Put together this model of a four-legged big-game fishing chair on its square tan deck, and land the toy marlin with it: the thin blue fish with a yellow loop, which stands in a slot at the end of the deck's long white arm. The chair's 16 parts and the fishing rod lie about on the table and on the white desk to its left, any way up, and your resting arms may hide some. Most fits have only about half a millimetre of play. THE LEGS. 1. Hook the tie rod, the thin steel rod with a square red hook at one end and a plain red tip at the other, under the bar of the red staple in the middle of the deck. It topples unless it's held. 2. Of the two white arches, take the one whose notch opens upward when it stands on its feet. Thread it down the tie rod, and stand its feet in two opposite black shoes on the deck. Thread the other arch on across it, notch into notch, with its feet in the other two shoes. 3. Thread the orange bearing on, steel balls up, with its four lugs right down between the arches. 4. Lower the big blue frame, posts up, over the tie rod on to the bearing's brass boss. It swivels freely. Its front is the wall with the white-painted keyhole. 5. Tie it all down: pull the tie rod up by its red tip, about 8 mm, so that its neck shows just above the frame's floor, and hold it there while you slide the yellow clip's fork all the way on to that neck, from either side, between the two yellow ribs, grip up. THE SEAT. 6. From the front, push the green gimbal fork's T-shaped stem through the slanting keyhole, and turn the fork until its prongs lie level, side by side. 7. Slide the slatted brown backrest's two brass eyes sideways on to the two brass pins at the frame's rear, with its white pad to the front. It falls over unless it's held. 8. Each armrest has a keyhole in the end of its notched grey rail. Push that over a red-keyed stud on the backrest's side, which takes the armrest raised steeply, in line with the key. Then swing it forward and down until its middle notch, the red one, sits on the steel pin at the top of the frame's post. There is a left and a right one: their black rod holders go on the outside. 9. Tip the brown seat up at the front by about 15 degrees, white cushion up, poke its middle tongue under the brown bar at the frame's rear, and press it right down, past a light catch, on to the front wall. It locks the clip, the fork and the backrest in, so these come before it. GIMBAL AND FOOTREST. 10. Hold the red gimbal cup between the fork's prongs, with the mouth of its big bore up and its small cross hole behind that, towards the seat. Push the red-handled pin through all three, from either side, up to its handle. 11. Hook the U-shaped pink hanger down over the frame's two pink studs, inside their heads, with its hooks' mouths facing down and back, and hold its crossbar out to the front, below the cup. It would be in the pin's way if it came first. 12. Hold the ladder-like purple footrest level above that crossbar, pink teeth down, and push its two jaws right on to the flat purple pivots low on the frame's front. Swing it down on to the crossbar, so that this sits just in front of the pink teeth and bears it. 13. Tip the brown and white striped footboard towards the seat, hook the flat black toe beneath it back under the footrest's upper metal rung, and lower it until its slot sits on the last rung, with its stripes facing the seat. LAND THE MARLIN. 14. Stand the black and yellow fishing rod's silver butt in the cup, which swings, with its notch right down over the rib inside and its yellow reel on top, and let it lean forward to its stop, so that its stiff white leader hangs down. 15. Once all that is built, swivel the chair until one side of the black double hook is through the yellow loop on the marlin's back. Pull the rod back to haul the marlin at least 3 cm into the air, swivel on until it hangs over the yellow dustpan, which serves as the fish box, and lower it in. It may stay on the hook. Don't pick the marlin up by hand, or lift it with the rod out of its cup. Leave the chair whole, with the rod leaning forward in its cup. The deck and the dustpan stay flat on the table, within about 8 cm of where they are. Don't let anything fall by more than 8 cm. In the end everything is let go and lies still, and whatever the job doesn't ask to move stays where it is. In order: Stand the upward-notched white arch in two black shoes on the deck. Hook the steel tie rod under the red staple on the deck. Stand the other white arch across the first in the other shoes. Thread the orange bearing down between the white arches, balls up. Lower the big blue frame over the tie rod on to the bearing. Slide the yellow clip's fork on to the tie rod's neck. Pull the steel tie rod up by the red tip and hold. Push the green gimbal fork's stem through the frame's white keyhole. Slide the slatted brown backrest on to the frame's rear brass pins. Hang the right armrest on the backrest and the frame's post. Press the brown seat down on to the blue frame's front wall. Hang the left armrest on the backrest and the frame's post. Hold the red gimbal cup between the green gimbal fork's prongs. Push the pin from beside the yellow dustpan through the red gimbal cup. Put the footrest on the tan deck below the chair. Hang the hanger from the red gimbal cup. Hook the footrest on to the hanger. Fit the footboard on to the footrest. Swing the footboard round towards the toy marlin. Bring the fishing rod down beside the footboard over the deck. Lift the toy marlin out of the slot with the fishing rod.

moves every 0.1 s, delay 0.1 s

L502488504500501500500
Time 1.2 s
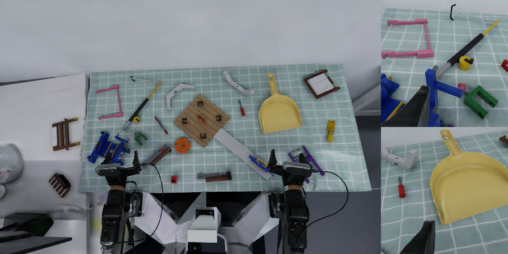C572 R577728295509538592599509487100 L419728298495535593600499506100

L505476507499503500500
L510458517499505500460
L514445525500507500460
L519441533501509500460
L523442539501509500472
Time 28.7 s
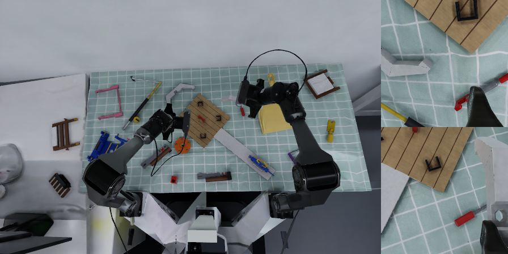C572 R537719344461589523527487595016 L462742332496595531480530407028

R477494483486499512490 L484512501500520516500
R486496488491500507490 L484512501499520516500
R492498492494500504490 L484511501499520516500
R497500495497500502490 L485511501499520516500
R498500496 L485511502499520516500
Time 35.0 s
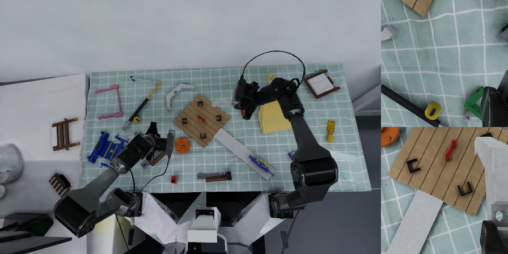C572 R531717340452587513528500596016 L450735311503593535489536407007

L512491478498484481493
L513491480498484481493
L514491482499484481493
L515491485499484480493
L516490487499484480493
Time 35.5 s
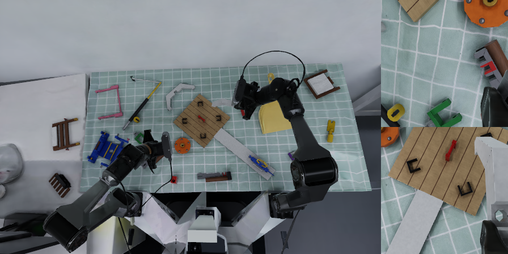C572 R531717340452587513528500596016 L453732303517592535519532407007

L517490489499484479493
L518489492499484479493
L518489495499484479493
L519488500499484479493
L520487503499485479493
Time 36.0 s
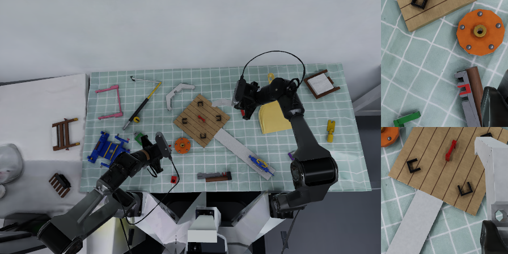C572 R531717340452587513528500596016 L458730300530587538544522413007

L522486510500485479493
L523485515501484479493
L525485525503484480493
L528487532504485481493
L523491526503489486493
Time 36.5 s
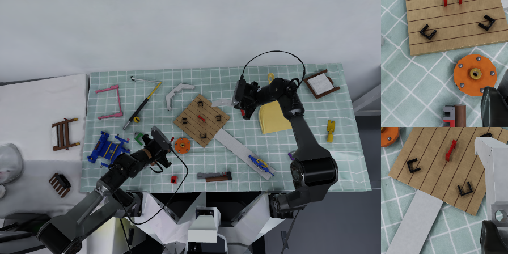C572 R531717340452587513528500596016 L467725307543576548568508427007

L523490529505491487493
L525489534506493488493
L529488541508493487493
L522488530507495490493
L522490530508496492493
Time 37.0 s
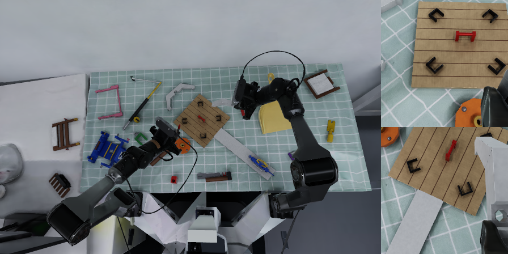C572 R531717340452587513528500596016 L475726319547568556577501436007

L525493533508497493493
L529494539509497491493
L523492529508498492493
L524495527508499492493
L527499529509501493493
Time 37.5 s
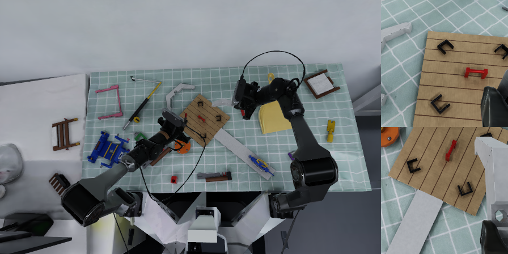C572 R531717340452587513528500596016 L481728330547562563580500440007

L532502534510502492493
L525497525508502494493
L525500524508502493493
L527505525509502493493
L532510529510503492493
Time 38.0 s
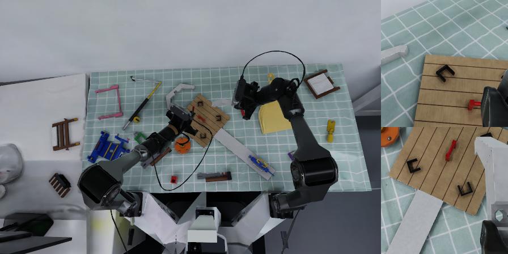C572 R531717340452587513528500596016 L490734341551554567580501440007

L525503521509503494493
L524505516508503494493
L523508514508503493493
L523512513508504493493
L522509510507504494493
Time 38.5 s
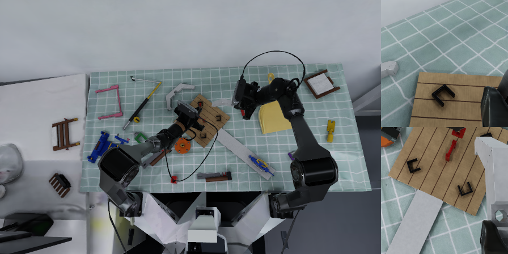C572 R531717340452587513528500596016 L496742347554547570579501438007

L519501507506504494493
L514499503505503495493
L511499500505503495493
L509500499504502496493
L508501498503502497493
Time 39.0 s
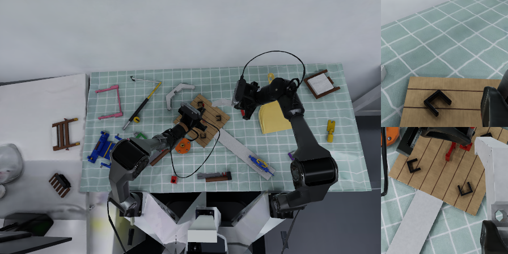C572 R531717340452587513528500596016 L499747349558541571577501436007

L506502496502502497493
L506503495502502498493
L505503495502502498493
L506501496502502498493
L506498496502502498493
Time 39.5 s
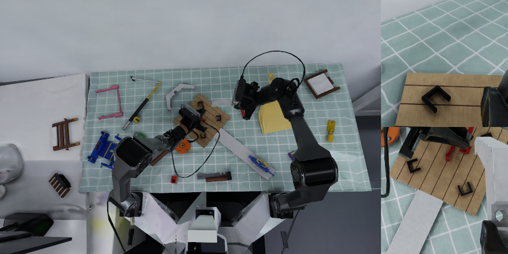C572 R531717340452587513528500596016 L499750349558540571577501436007

L506496497502502498493
L506496497
L506496497
L506496497
L505496497
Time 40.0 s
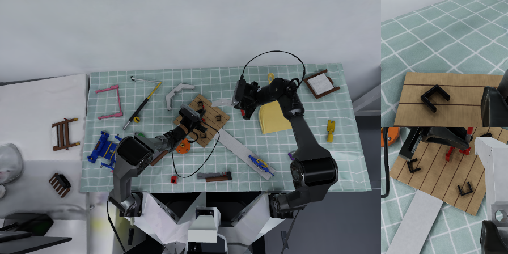C572 R531717340452587513528500596016 L500750349559539571577501436007

L504497497
L502498498
L501498499
hold
hold
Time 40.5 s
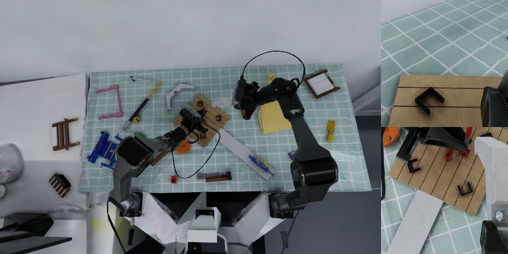C572 R531717340452587513528500596016 L501750348560538570576501435007

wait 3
L500501499
L499503498499501500493
L499505497
L498506497498501501493
L496507498
L495508498
L495507499
